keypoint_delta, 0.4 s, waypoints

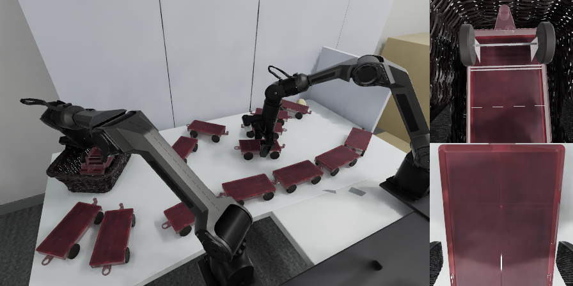R 172 532 719, -12 99 -2, -4 2 100, 94. L -403 480 639, -1 86 50, 100 0 2, 92. Camera 569, 0 58 81, 100 0 0

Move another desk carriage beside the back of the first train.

R499502500498501533500499470 L500509502497500498506500501
